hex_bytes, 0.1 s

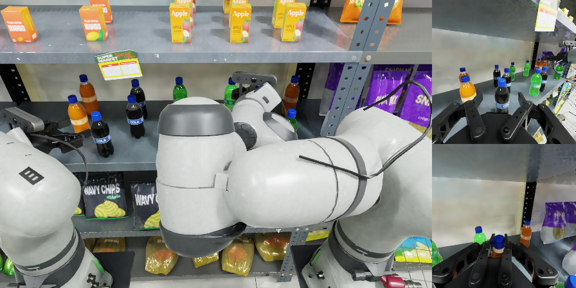R 140 502 883, 22 18 96, 98 0 -22, 27. L -386 538 710, 53 17 83, 84 0 -54, 87. Camera 690, 1 64 77, 100 -2 0

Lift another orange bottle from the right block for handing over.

7E97B674B84480A7F1FFF8008008008057FB7F8014
